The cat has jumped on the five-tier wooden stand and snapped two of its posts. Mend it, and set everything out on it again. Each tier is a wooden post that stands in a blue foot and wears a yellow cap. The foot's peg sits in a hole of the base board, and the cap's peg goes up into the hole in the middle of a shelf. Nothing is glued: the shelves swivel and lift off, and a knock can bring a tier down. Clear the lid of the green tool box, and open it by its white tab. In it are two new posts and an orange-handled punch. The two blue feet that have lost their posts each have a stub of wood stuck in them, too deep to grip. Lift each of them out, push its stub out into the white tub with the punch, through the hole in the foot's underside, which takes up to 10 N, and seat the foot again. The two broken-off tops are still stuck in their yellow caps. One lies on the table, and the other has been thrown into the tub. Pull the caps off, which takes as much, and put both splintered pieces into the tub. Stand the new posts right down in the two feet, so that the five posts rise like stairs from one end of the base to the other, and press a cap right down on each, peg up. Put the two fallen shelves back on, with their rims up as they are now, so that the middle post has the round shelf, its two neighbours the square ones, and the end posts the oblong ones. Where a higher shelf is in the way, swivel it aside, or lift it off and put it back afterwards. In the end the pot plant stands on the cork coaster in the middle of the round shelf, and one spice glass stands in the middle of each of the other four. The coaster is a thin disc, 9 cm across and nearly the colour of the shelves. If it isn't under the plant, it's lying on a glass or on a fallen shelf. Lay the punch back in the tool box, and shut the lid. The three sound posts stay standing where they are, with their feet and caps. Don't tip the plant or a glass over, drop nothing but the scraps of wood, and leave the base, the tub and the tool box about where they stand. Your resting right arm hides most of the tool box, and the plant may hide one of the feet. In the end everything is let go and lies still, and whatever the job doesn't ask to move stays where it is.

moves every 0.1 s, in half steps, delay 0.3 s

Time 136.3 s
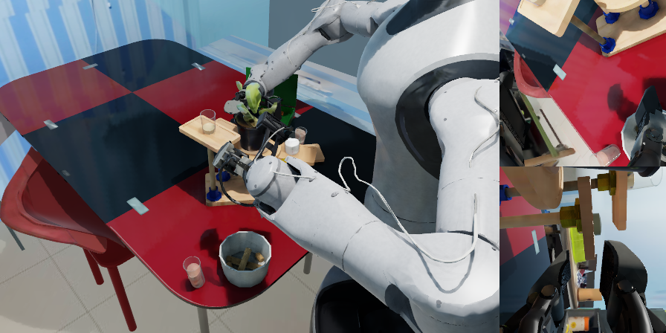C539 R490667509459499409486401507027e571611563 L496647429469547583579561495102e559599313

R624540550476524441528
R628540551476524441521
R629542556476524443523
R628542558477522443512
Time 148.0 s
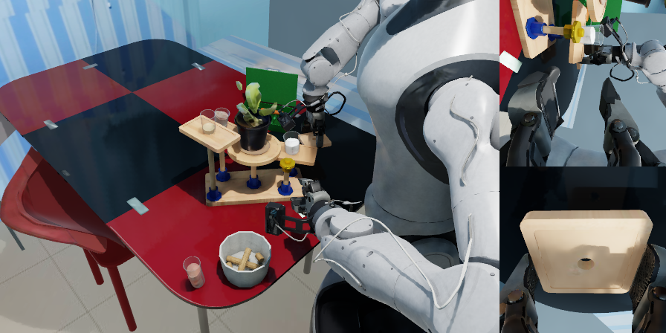C539 R556698523509599489475513596088e607597569 L533668432475530592497405531035e571607310

R527440399470450489490
R516450381477446494490
R502456378480448502490
R479464374485448512490
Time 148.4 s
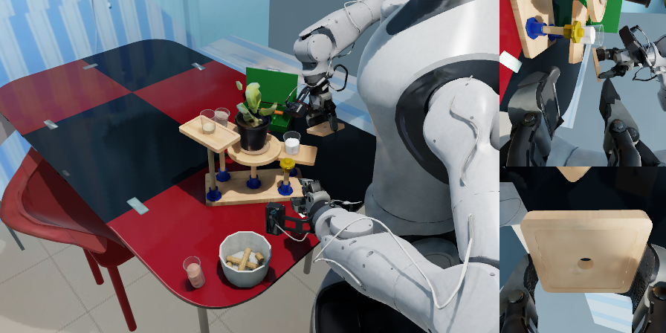C539 R562681511525592469451540578088e609596569 L533668432475530592497405531035e571607310

R461472376491450520490
R442480380495454528490
R430488384497458533490e342520438
R414498394500464536490e357520424
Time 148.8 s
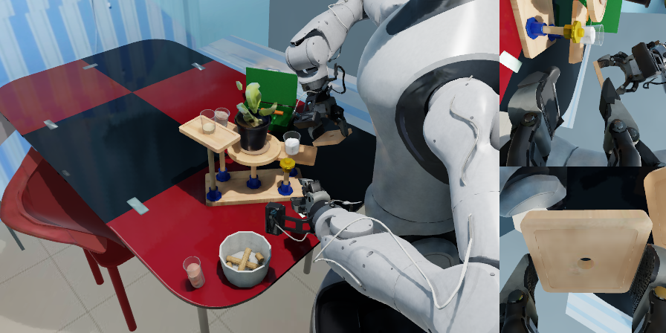C539 R561673487534589468428546552088e586598568 L533668432475530592497405531035e571607310

R414504394500468536490
R414510402500472536490
R416512407500474536490
R434510428501480528490
